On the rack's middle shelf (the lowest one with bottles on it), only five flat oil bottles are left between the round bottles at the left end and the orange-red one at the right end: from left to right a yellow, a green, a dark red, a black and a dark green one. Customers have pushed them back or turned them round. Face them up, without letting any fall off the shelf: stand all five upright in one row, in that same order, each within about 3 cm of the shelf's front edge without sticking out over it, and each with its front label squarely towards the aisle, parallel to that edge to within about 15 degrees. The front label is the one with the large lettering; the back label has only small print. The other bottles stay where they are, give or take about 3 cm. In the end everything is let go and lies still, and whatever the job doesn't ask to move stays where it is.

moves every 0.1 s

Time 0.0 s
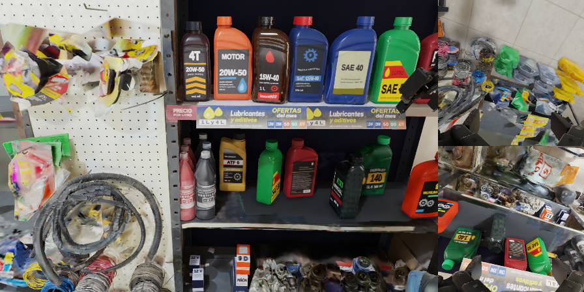C523 R606548413485588545405500468088 L353548326485588546405501468088

R500499501506504502500
R500499503512508504500
R500498504518511504500
R500498504518511504500
R501498503518511503500
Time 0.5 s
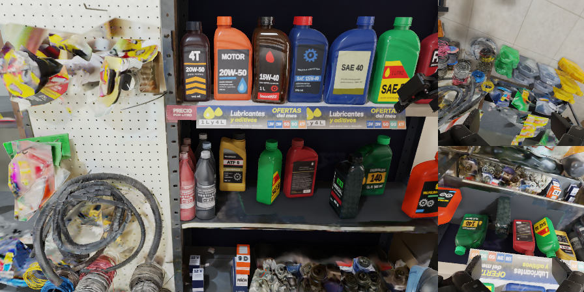C523 R606547415488576564402500481088 L353548326485588546405501468088

R501498504517511503500
R501497504518511502500
R500497504518511501500
R501497503518511500500
R500498503517511500500
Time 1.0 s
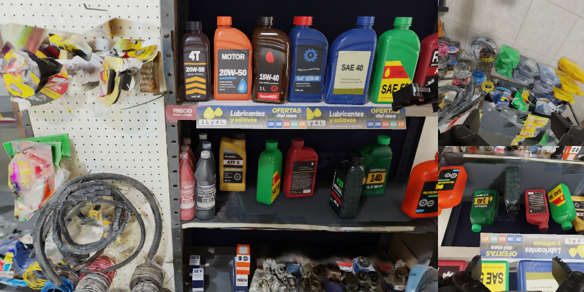C523 R607546417499554584400500499088 L353548326485588546405501468088

R501498502518511500500
R500498502518511499500
R501498502518511498500
R500498503517511498500
R500499502511507499500
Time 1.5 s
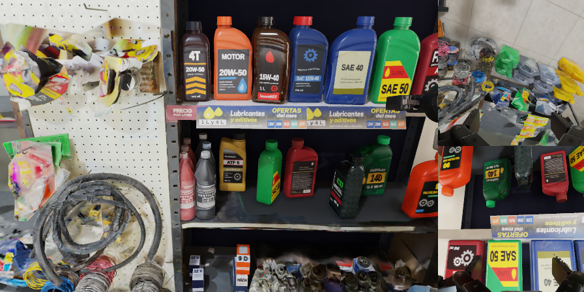C523 R607545418515529594401500516088 L353548326485588546405501468088

R499500501504502500500
hold
hold
R500500502
R501503507
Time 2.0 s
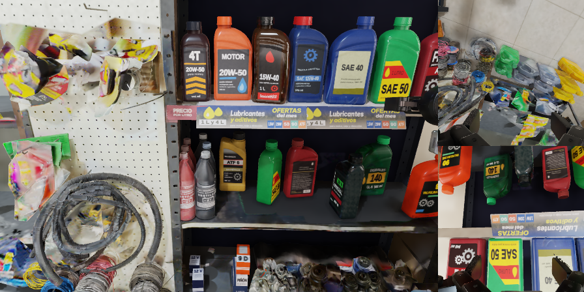C523 R607545418516528595401500516088 L353548326485588546405501468088

R501509515
R502515522
R501522527501500500500
R501527530
R499534532501499500500
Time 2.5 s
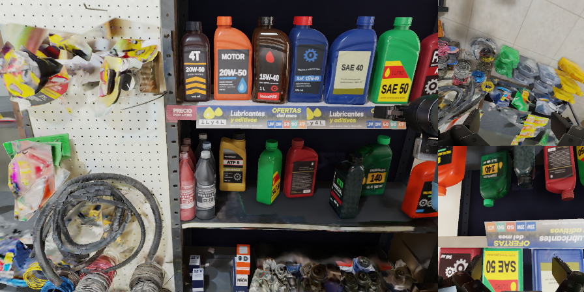C523 R607554429516526595401500516088 L353548326485588546405501468088

R498538531
R496543528500498500500
R494545524
R493546519501499499500
R492545515
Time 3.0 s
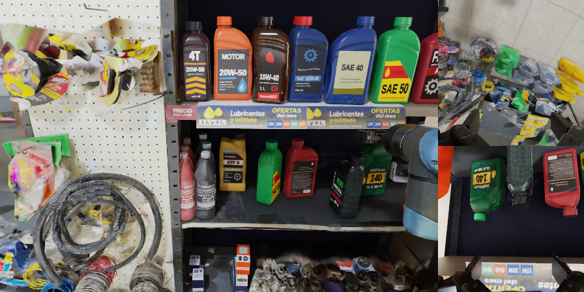C523 R605573440514525596401500515088 L353548326485588546405501468088

R492544509501499500500
R492540505
R493535502
R493528500501499500500
R495521499
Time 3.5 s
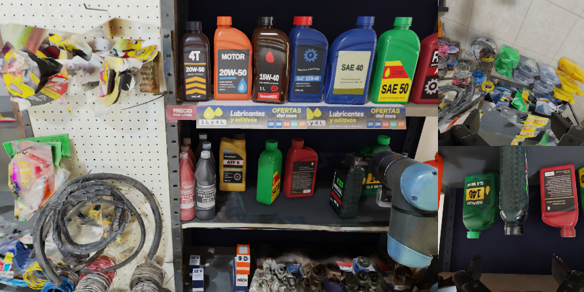C523 R602589442513524596401500514088 L353548326485588546405501468088

R497514499
R498506500
hold
hold
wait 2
R503499509
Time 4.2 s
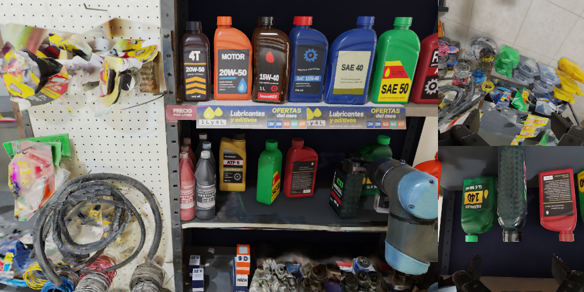C523 R601591442513524596401500513088 L353548326485588546405501468088

R513497534502498501500
R529496566504497501500
R550496591506496501500
R568497598508495500500
R583501592508495499500
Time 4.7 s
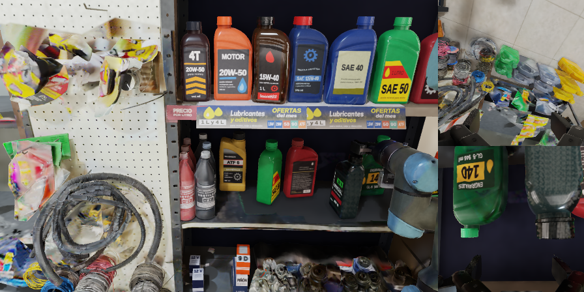C523 R619590475507516598400498507088 L353548326485588546405501468088

R587504576507495498500
R578505555506496497500
R554505532504497498500
R525504513
R507501503
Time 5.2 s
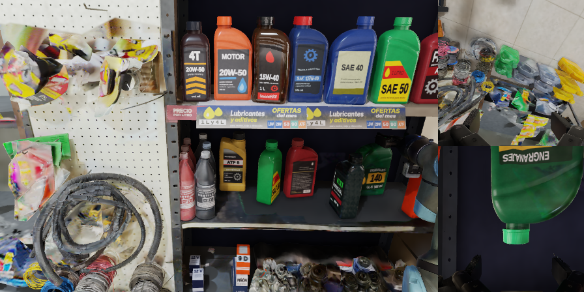C523 R644591495502509600400500502088 L353548326485588546405501468088

hold
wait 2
R501507512
R502520534
R501526542
R499518528
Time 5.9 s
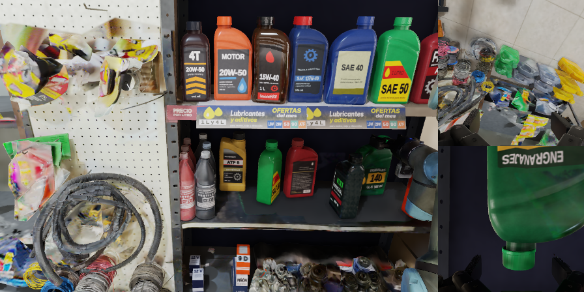C523 R645597505502509600400500502088 L353548326485588546405501468088

R499507508
hold
hold
hold
R500500500500500500460
R500500500500500500460
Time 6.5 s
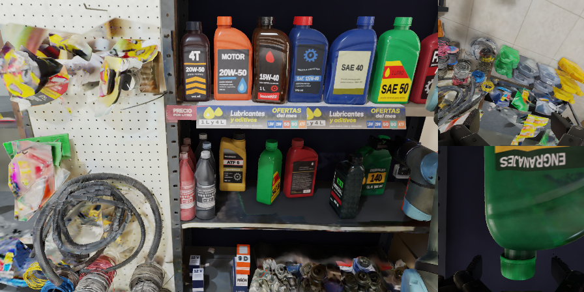C523 R645598506502509600400500502078 L353548326485588546405501468088

R500500500500500500460
R500499500500500500460
R500499500500500500460
R500499500500500500460
R500498500500500500460
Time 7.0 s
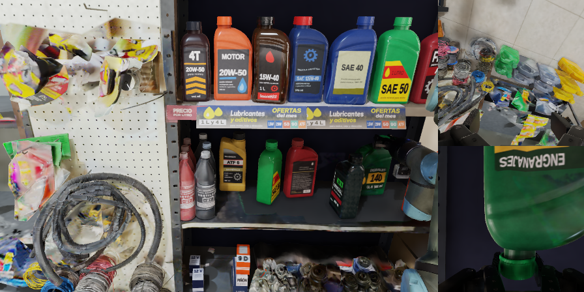C523 R645598506502509600400500502042 L353548326485588546405501468088

R500497500500500500460
R500493500500500500460
R500490500
R500491500
R500495499
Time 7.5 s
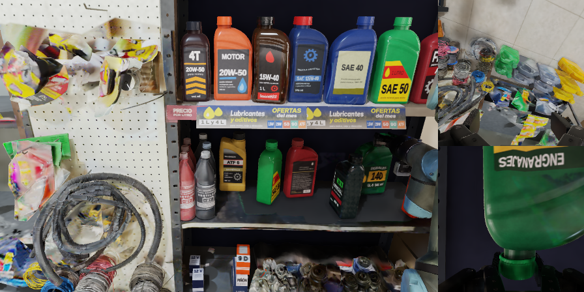C523 R645596506502509600400500502042 L353548326485588546405501468088

R500497499
R500497499
R500497500
R500497500
R500497500
R500498500
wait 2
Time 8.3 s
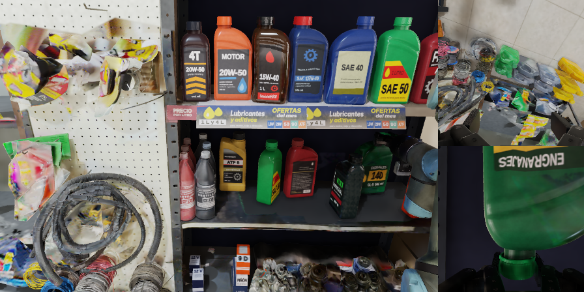C523 R645596506502509600400500502042 L353548326485588546405501468088

hold
R495500488500501500490
R484500460500503500490
R475499433500505500490
R475498436500505500490
R487499465
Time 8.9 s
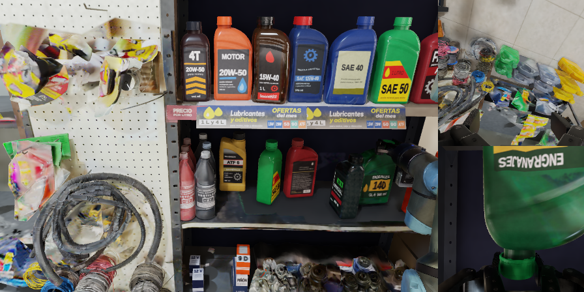C523 R638595486508509599400500508042 L353548326485588546405501468088

R495500491
hold
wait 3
R504502487499502500490
R513502459499506500490
R519501433500510500490
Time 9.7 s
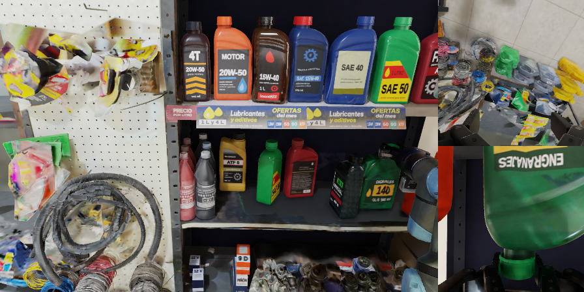C523 R640596477512510599401500512042 L353548326485588546405501468088

R516498438501510500490
R507498466501506500490
R502498491
hold
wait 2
R501503499
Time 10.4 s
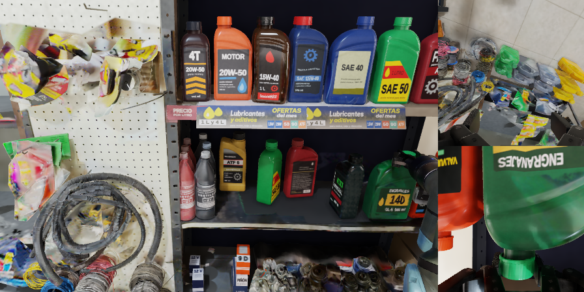C523 R643595465519509598402500519042 L353548326485588546405501468088

R504508498
R505510497
R504507498
R501502499
hold
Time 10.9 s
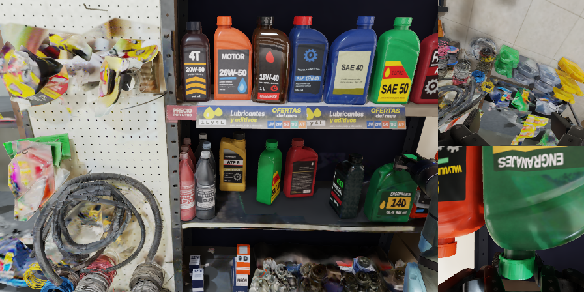C523 R644598464519508598402500519042 L353548326485588546405501468088

hold
hold
R500500499500500500525
R500500499500500500525
R500498495498507500525
R499496492496514501518
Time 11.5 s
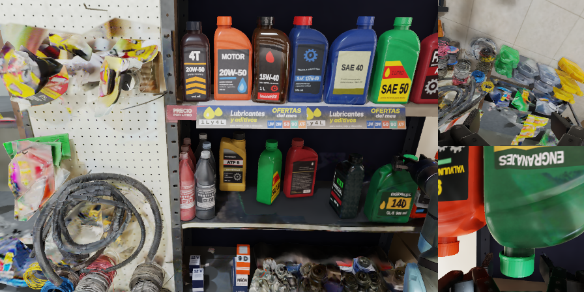C523 R645597463524510597403500524064 L353548326485588546405501468088

R498493489495519502505
R498493489495519502500
R498493488495519502500
R498493488496519503500
R499492488496519503500
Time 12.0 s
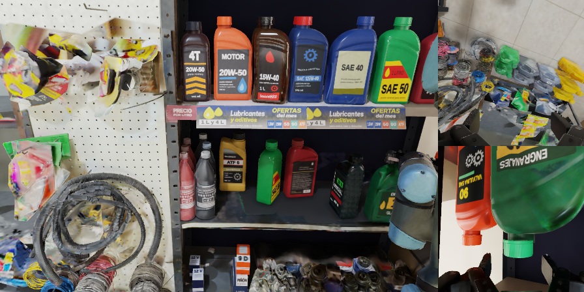C523 R644594458551518584415500552066 L353548326485588546405501468088

R499492489496519503500
R498492489496519503500
R498493488496520504500
R498493488497520504500
R498492488497519504500
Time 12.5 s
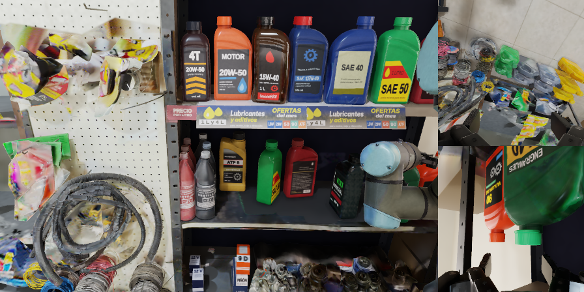C523 R644591453573526563435500576066 L353548326485588546405501468088

R498495492498512502500
R499497496499505501500
hold
hold
hold
R487502505500499501500
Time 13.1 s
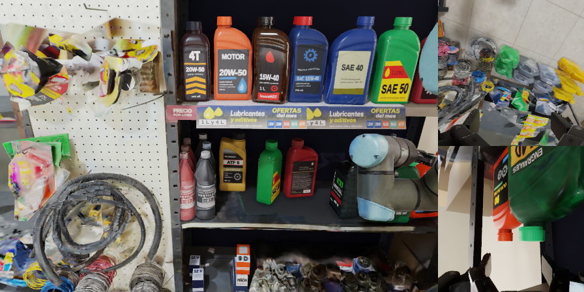C523 R643590451577528557440500580066 L353548326485588546405501468088

R455505514499496502500
R414507522498493503500
R387506521498491502500
R386502512499492501500
R416500504499494500500
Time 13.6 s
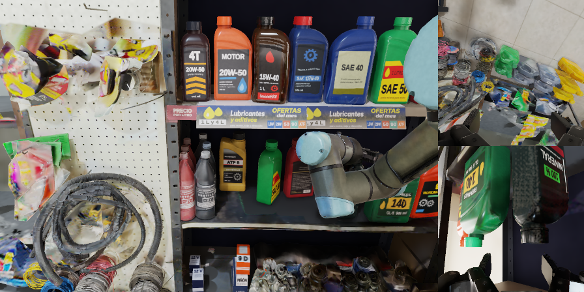C523 R604591458570531565432500573066 L353548326485588546405501468088

R459500500499497500500
R490501500
hold
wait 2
R506506506
R520518520
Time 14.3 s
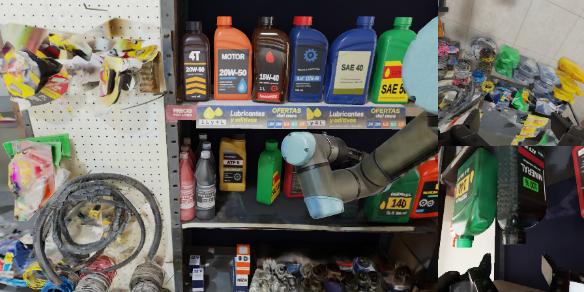C523 R599593459569531566431500572066 L353548326485588546405501468088

R534528532
R533526529
R518514516
R505504504
hold
